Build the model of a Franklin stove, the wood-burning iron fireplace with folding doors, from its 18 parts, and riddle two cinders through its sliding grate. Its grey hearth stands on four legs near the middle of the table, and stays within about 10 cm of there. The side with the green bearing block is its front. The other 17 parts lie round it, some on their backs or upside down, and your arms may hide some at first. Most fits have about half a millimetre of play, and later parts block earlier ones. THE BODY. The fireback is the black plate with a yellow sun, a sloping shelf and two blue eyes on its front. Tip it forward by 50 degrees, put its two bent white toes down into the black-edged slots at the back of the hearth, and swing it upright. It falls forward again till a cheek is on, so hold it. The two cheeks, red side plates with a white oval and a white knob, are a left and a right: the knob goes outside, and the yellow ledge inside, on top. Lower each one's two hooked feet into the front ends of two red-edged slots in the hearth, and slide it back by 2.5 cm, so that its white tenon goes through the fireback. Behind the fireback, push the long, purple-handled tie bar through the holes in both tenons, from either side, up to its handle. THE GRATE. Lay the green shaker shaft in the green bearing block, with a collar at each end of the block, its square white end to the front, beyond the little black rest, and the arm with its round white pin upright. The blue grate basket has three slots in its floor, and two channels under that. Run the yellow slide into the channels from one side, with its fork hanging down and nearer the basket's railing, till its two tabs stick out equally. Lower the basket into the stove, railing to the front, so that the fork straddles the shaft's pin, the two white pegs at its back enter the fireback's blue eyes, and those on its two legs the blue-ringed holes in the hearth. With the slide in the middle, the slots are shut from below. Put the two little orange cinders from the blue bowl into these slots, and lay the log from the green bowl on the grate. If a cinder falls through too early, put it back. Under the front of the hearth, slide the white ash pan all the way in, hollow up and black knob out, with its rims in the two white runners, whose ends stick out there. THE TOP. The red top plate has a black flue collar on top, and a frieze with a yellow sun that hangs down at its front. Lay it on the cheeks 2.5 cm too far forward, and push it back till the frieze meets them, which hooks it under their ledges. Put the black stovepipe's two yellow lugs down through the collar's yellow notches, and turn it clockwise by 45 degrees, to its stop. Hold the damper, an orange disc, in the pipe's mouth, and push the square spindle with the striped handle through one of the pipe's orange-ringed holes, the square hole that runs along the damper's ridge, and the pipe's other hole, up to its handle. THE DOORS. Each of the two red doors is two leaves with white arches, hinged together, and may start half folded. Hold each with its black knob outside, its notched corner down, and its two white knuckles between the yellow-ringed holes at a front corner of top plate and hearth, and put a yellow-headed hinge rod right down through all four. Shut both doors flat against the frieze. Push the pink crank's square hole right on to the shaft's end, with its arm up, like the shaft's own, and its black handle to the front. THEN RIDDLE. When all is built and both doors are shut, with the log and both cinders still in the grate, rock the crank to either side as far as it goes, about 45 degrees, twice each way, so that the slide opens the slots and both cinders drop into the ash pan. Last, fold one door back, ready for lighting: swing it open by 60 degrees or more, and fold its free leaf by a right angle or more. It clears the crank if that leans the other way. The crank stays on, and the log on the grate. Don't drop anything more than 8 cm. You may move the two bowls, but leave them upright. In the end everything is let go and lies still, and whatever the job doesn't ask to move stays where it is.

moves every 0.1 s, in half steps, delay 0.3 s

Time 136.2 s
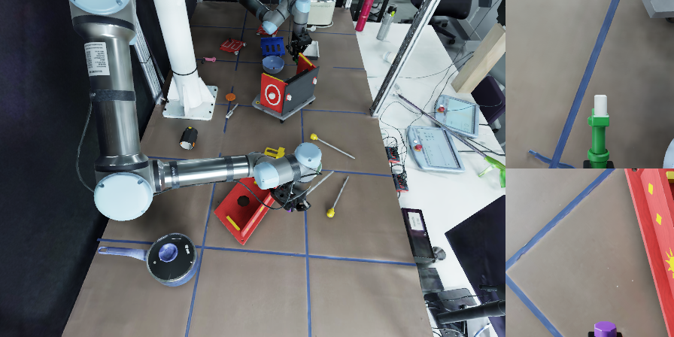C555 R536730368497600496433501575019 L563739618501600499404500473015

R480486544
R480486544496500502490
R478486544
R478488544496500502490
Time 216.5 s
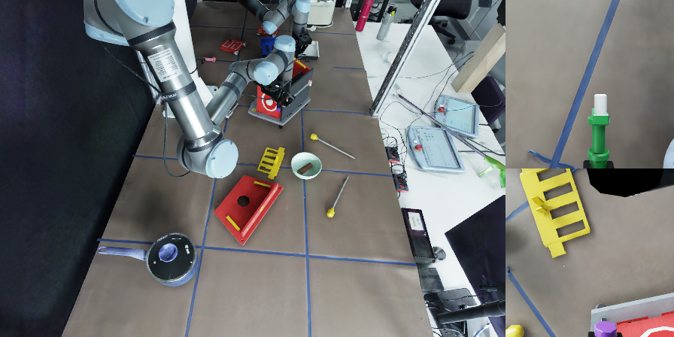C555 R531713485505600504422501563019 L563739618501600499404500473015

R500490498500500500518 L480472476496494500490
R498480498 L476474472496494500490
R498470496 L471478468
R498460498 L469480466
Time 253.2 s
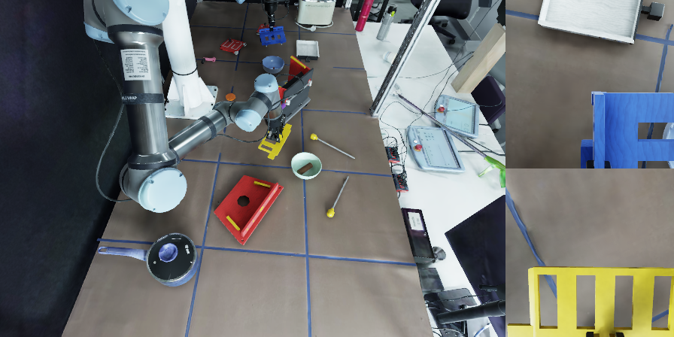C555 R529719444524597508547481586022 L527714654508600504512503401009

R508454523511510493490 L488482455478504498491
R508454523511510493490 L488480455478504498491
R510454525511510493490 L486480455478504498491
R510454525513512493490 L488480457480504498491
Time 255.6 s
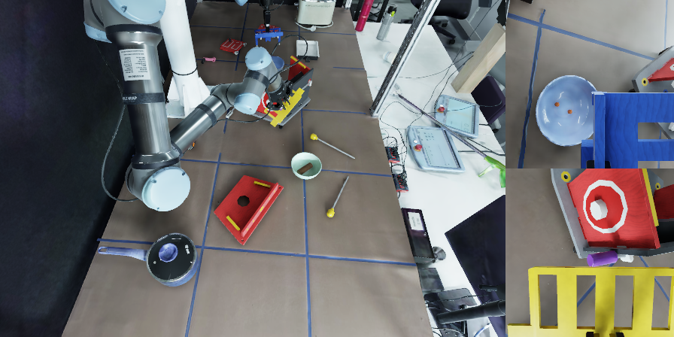C555 R534689464540586531563450559022 L520699621508588453502453412009

R511462537520510498490 L488480457482506503491
R511462537520510500490 L488480457482506503491
R511462537520510500490 L488480457484506503491
R511464537520510500490 L488480457484506503491
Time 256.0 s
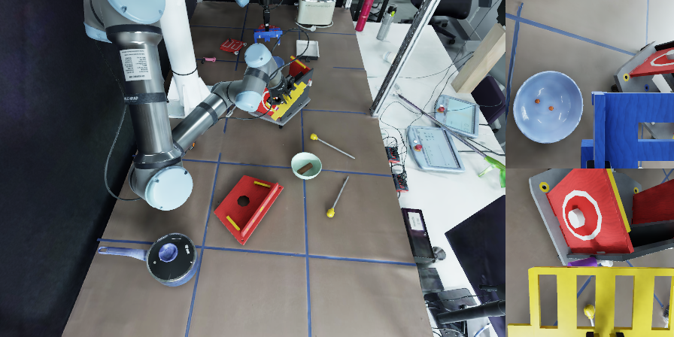C555 R535685468542584535566445552022 L519696616506584446501446416009

R511466535520510500490 L488480457484506503491
R513466537522510500490 L488480457484506503491
R513468537522510502490 L488480457484506503491
R513468537522512502490 L486480457482506503491
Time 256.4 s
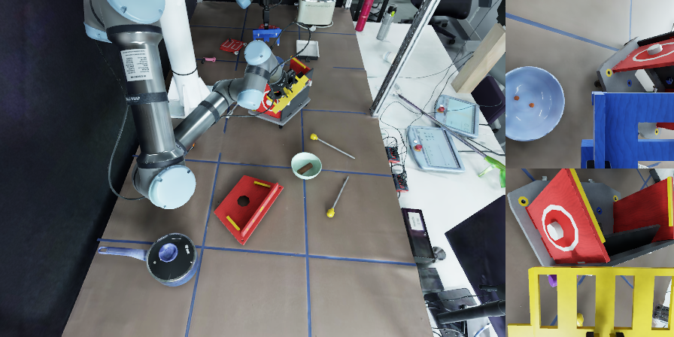C555 R536680473543581540568441544022 L518693611504580440499440420009

R513468537522512502490 L486480457482506503491
R513470539522510502490 L486480457482506503491
R513470539524510504490 L486480457482506503491
R513472541524510504490 L488478457482506503491
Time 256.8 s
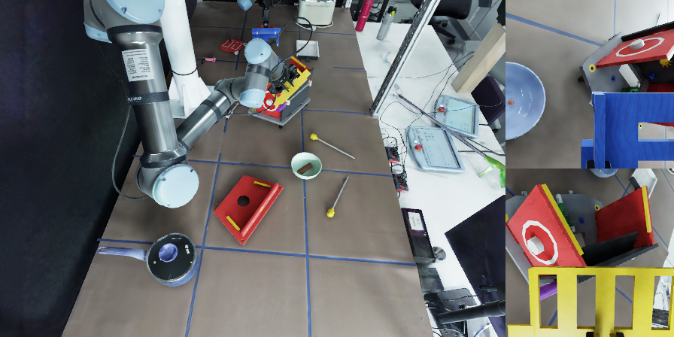C555 R537676477545577546570438536022 L516690606502576435498435424009

R513472541524510504490 L489478459482506503491
R513474541524510504490 L489478459482506503491
R513474541524510504490 L487478459482506503491
R514476543527510506490 L487480459482506503491
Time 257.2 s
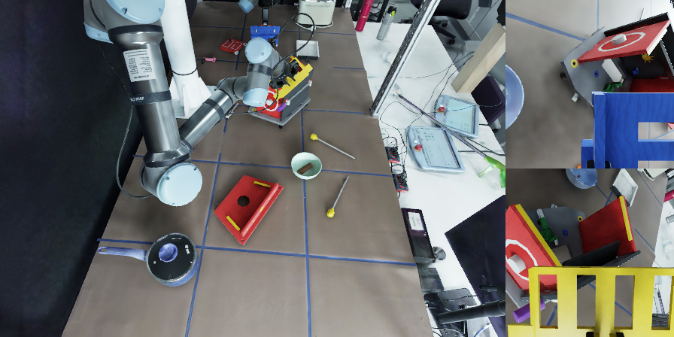C555 R539673482546573551572436527022 L515687601499571429497429429009

R514476543527508506490 L486480457482508503491
R514478545527508506490 L486480457482508503491
R512478545527508508490 L486478457482508503491
R512478545529508508490 L486478457482508503491
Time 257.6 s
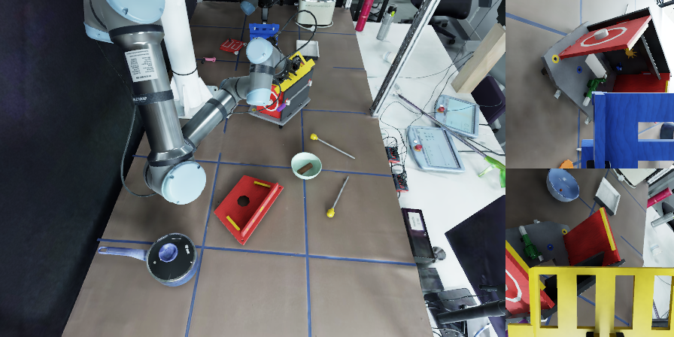C555 R540670487547568556574435517022 L514684596497565424496424435009

R512480545529508508490 L487478459480508504491
R512480547529508508490 L487478459480508504491
R514482547529508508490 L487478459480508504491
R514482547529506508490 L486478457480508504491
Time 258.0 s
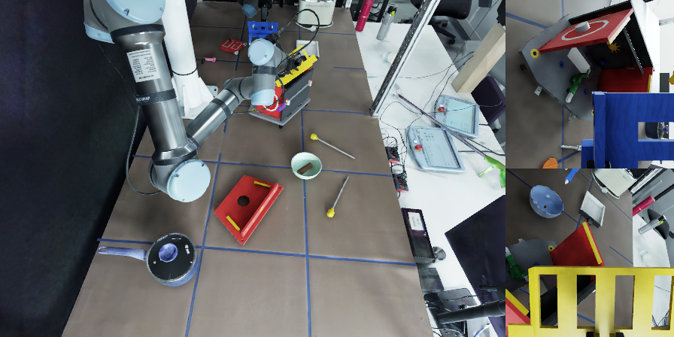C555 R542667492547563561576436508022 L513682591494560420495420440009

R514482547529506508490 L488478457480508504491
R514482547531506509490 L488478457480508504491
R514482547531506509490 L488478457480508502491
R512484547531506509490 L488478457480510502491
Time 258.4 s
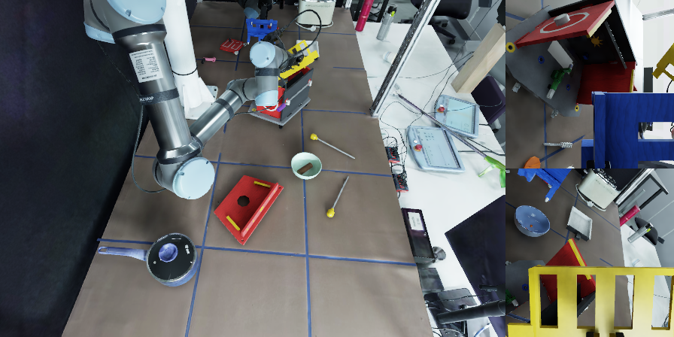C555 R543665497547557567578438498022 L511679586490553416494415447009

R512484547531504509490 L487478459480510502491
R512486547531504509490 L487478459480510502491
R512486547531504509490 L487478459482510503491
R512486547531504509490 L487478459482510503491
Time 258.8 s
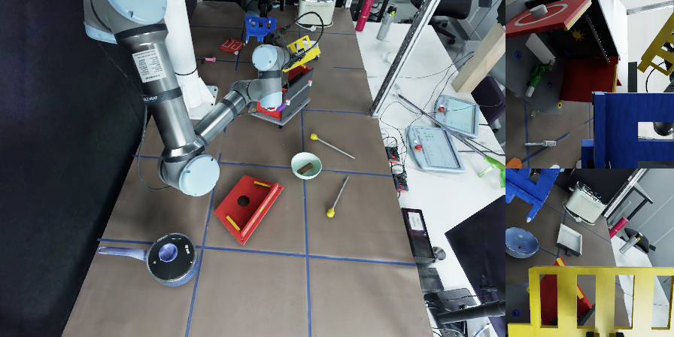C555 R545663503547549573581442487022 L510675580486545412493411455009

R514486547531502511490 L487478459482510503491
R512486547531502511490 L486478457482510503491
R512486549533502511490 L488478457482510503491
R512486549533500511490 L488478457482512501491
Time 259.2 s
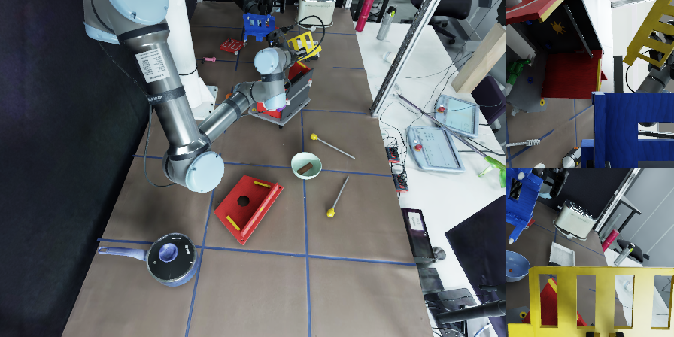C555 R546661509546541578583448479022 L508672575482538409492407463009

R512486549533500511490 L488478457484512501491
R510486549533500511490 L488478457484512501491
R510486547533500513490 L487480459486512503491
R510488547533498513490 L487480459486512503491
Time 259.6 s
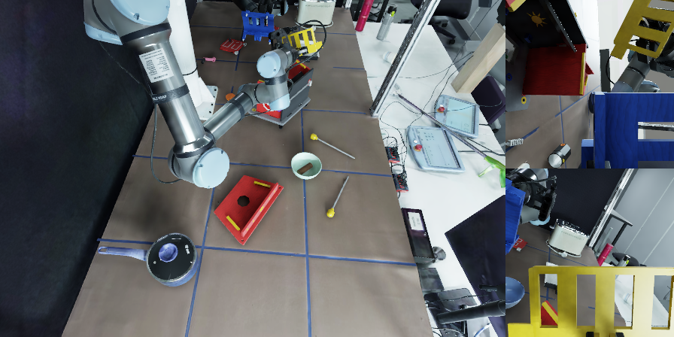C555 R548659515545533583585455472022 L507669570478531407491405470009

R508488548533498515490 L487480459486512503491
R506488550533496515490 L487480459488512503491
R506488550535496515490 L487480459488512503491
R503490538527496512490 L489486469492510503491
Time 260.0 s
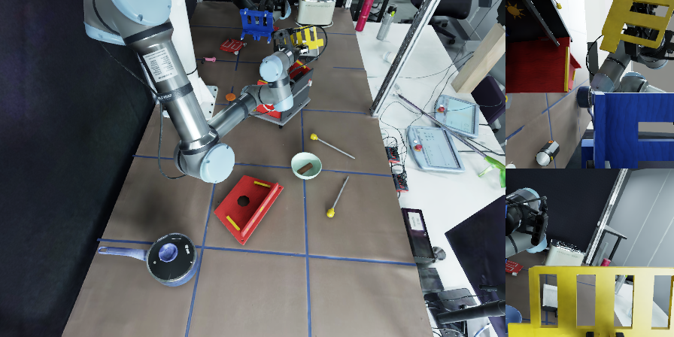C555 R549658521543523587587464466022 L506666565473525407490403477009

R501490536527496512490 L490488473492508501491
R499490534525496512490 L492490477494506500491
R498492530523496510490 L493494483496506500491
R496492530523496512490 L495496486
